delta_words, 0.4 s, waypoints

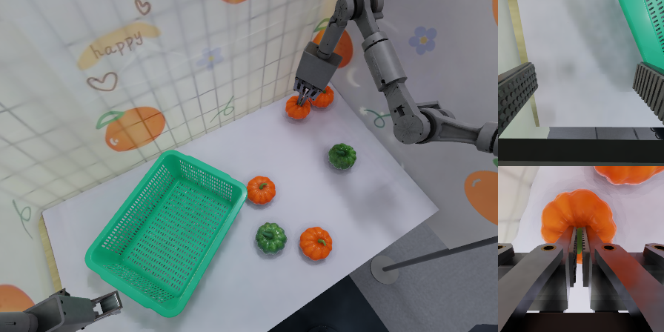R 169 701 591, -11 99 7, 86 13 -49, 4. L -305 632 -24, -1 100 0, 86 0 50, 81. Camera 775, 0 89 45, 100 0 0

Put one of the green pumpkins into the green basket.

R down 1 open 25
